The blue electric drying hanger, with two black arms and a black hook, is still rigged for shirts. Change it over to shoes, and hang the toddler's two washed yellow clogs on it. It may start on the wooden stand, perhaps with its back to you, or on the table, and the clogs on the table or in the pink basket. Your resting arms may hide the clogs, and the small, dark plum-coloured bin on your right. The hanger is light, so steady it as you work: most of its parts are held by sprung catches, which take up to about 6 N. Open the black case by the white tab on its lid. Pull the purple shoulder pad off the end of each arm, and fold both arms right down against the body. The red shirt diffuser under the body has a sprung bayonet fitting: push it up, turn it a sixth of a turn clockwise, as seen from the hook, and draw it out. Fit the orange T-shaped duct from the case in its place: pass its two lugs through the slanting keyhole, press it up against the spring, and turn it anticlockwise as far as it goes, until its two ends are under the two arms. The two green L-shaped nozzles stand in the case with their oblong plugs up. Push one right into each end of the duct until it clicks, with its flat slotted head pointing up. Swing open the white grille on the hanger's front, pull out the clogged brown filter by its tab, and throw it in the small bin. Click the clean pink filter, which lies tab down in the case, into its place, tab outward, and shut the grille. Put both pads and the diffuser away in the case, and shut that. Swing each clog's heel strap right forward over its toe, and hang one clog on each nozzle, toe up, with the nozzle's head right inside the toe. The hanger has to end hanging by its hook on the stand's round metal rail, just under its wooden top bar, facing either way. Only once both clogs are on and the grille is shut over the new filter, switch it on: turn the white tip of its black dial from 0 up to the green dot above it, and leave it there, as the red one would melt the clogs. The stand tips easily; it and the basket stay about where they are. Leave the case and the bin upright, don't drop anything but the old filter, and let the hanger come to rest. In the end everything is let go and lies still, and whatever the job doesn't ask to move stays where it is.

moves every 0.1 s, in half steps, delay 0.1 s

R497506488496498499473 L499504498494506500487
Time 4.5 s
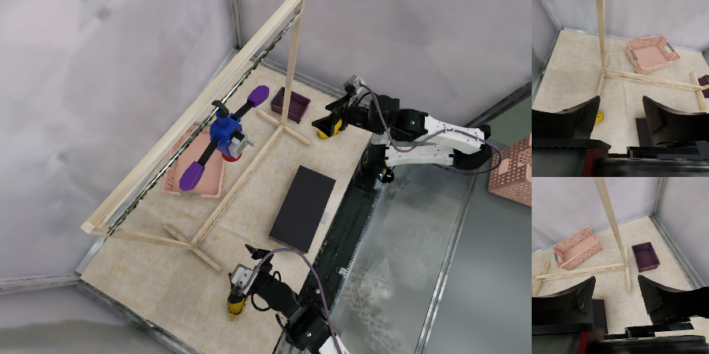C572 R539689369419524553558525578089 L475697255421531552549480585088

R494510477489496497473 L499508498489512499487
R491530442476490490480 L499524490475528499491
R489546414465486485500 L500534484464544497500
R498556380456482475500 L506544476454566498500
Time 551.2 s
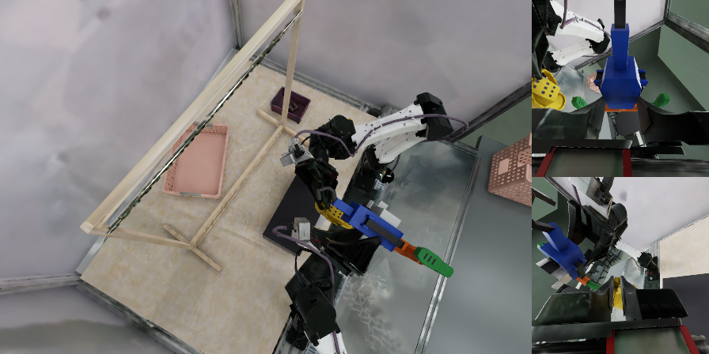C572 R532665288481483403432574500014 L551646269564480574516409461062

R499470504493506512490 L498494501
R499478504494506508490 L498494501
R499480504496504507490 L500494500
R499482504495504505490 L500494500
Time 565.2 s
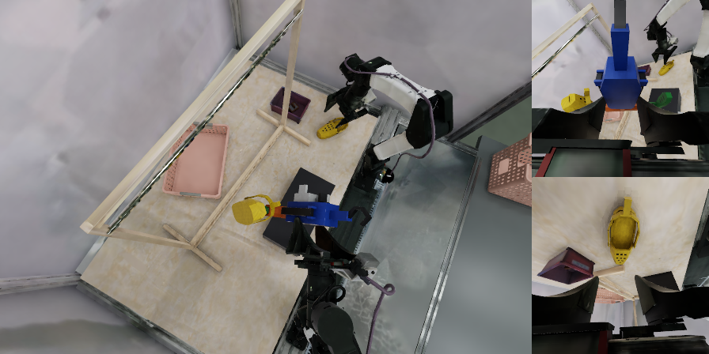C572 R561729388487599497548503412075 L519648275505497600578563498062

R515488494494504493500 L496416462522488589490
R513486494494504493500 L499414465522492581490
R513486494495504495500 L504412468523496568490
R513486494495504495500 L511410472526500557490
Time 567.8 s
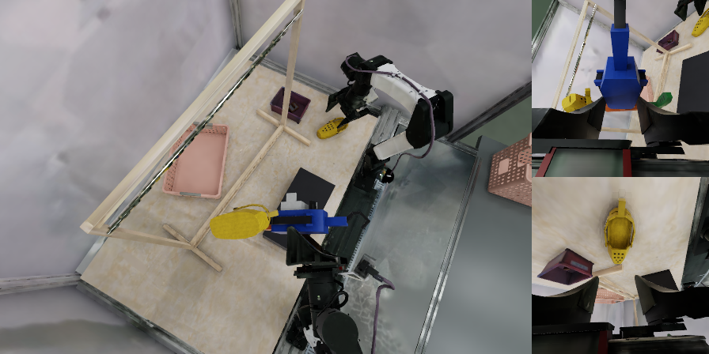C572 R562728387489599495547501412075 L513648271493503600545589501062

L528416488529514523490
R500500500 L500500500500500500490
hold
L502496501
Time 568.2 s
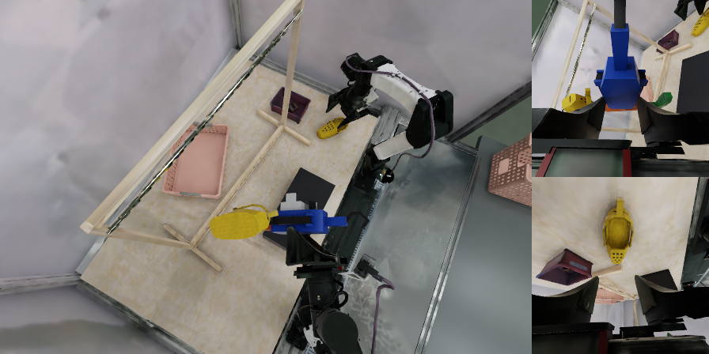C572 R562728387489599494547500412075 L512651270490506599547588499062

L509478504508506506490
L514462505515510510490
L524430504526516520490
L541386497542524532490
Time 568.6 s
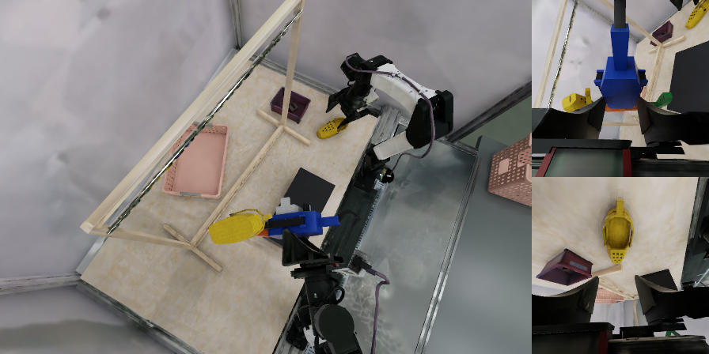C572 R563728387489599494547500412075 L511655270488512599550586496062

L548364493550528538490
L546366494547526537490
L542374495544524534490
L540386493541522530490
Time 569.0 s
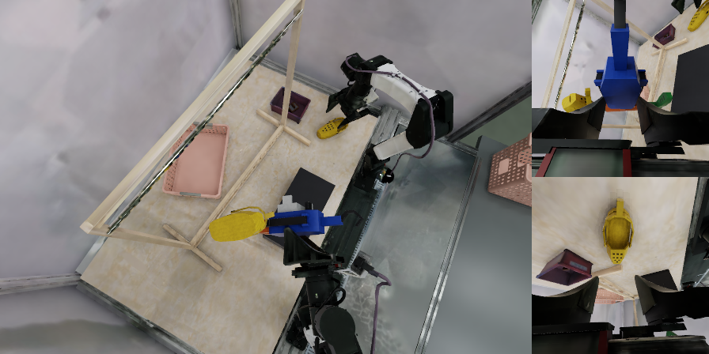C572 R563728387489599494547500412075 L512652271490508599547588498062

L537392490539520529490
L537394490538520527490
L537396490536520527490
L537398490536520525490
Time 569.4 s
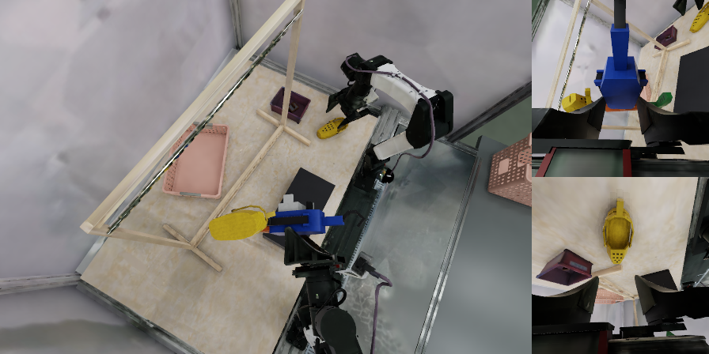C572 R563728387489599494547500412075 L512651271491506599546589499062

L537398490536520525490
L537398490536520525490
L537398490536518525490
L535398491536518525490
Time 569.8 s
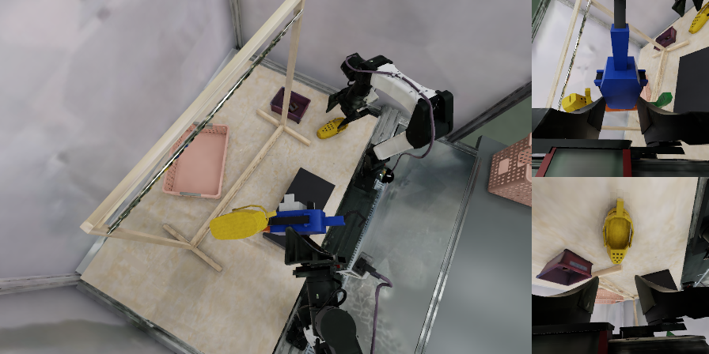C572 R563728387489599494547500412075 L512651271491506599546589499062

L535398491536518525490
L532398489536518525490
L532398489536516525490
L532398489536518525490
L535398491536518525490
L532398489536516525490
L535398491536518525490
L532398489536516525490
L500500500500500500490
hold
L502496499
L513478501508508506490
L518460504515512510490
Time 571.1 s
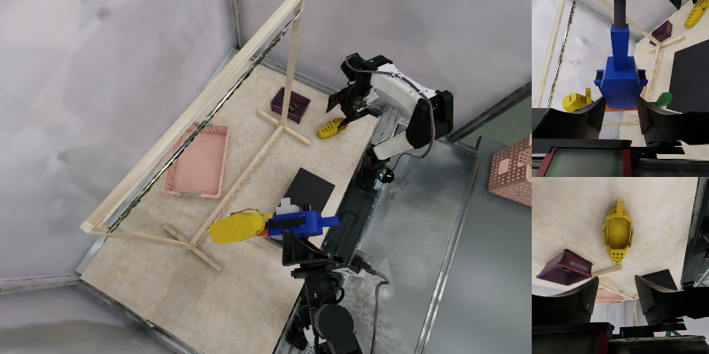C572 R563728387489599494547500412075 L511656270488514598551586494062

R500502500 L518450505520512513490
R498504499 L518448505520512513490
R497504497 L517446508521512515490
R497504497 L519446507521514515490
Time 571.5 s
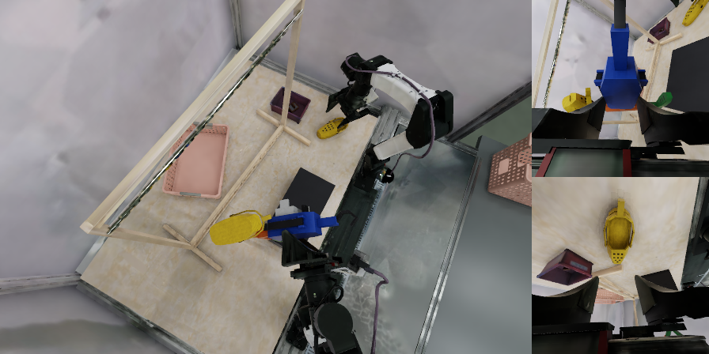C572 R562728388489599495547501412075 L511657269487515598551586494062

R499504496 L519446507521514515490
R501506496 L521446507521514515490
R501506496 L521446507521514515490
R501504496 L521446507521514515490
R500504494 L521446507521514515490
R500504494 L521446507521514515490
R500504494 L521446507521514515490
R500504494 L519446507521514515490
R500506494 L517448508521512515490
R500504494 L515450508520512513490
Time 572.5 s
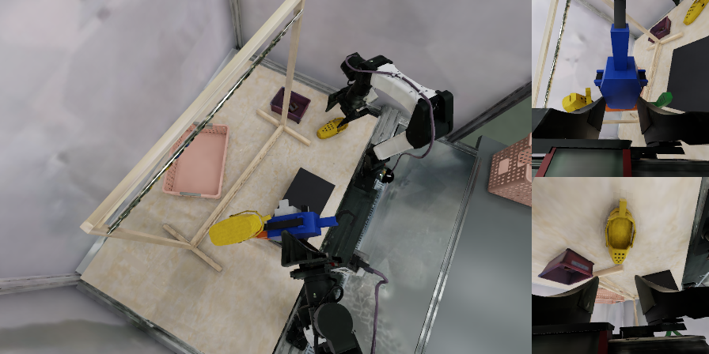C572 R562728388488599495547501412075 L511657269487515598551586494062

R503504495 L515450508520512511490
R503504495 L515452508520512511490
R503504495 L515452508520512511490
R503506495 L515450508520510511490
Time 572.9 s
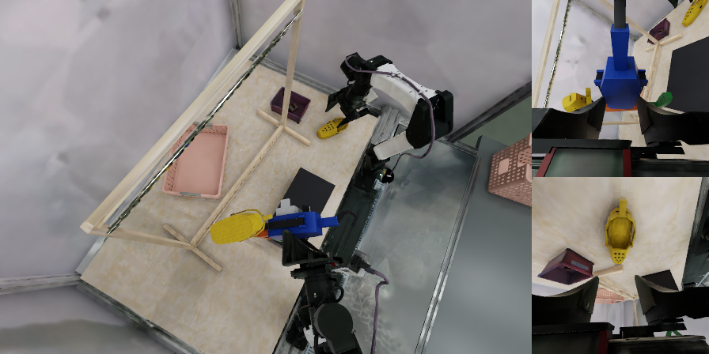C572 R562728388488599495547501412075 L511657270489515598551586493062

R503504495 L513452509520510511490
R503504495 L510452508518508512490
R503504495 L508452506520508511490
R503504495 L510452508520508511490
R503504495 L510450506520508511490
R503504495 L510452508520508511490
R501504498 L510452508520508511490
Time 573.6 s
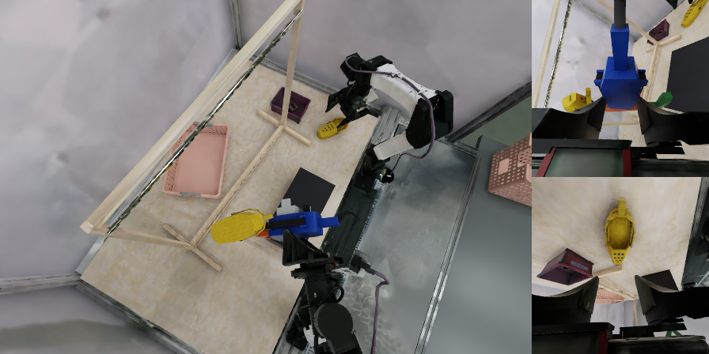C572 R562728387489599495547501412075 L512657270489514598551586493062

L510452508520508511490
L510452508518508512490
L508452508518508512490
L500500500500500500490
L500500500
hold
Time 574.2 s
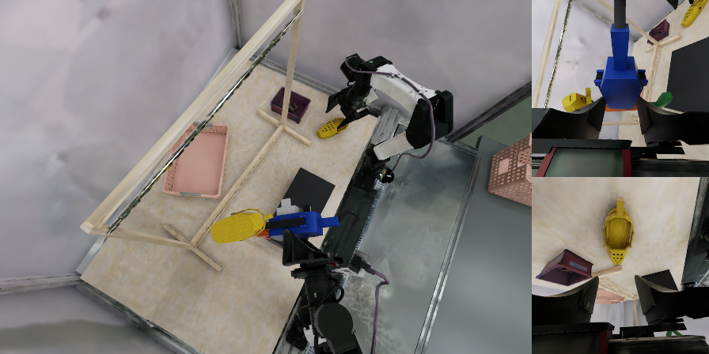C572 R562728387489599495547500412075 L512657270489515598551586493062

L503492503
L503484503507502502490
L504478505509504504490
L505478505509504504490
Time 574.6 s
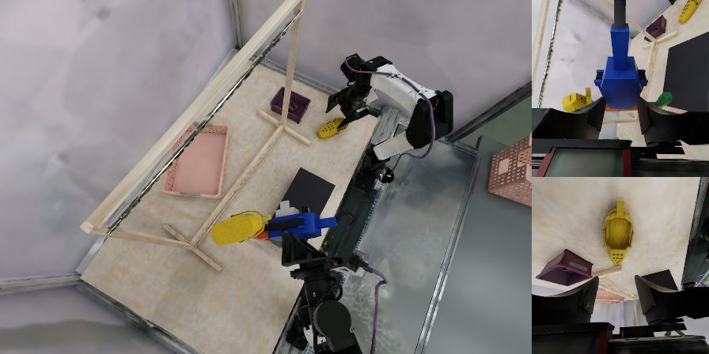C572 R562728387489599495547500412075 L511659269488518598552585490062

L505476505509504504490
L508476506509506504490
R499508498498502501500 L505476505509504504490
R499516496 L505476505509504504490
R496532495 L505474505509504504490
R493542496498504501500 L505474505509504504490
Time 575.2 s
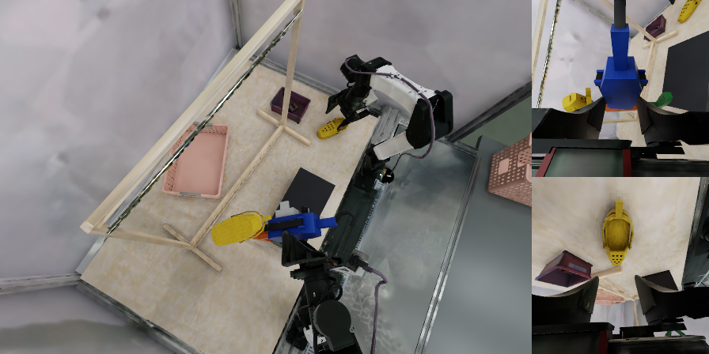C572 R563730387489599494546500411075 L511660269488519597552585490062

R486556495 L505474505511504503490
R482562496501504502500 L505472505512504505490
R484550500 L504472505512504505490
R483546505501504504500 L504472505512504505490
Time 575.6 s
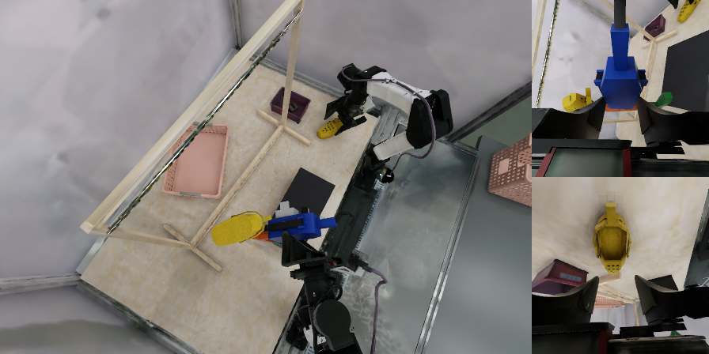C572 R562739384490599493545498411075 L511660269488519597552585490062

R484542509501504504500 L504472507512504505490
R485544504 L506472507512506505490
R488532501 L506472507512506505490
R486526502501502502500 L506472507512504505490
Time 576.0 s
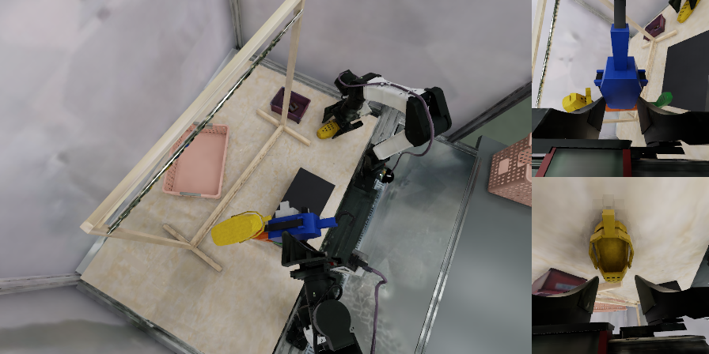C572 R561745384489599493543498410075 L511660269488519597552585490062

R488522503 L506472507512504505490
R490524501 L506472507512504505490
R493524498496502501500 L505472505512504505490
R493522498 L506472507512504505490
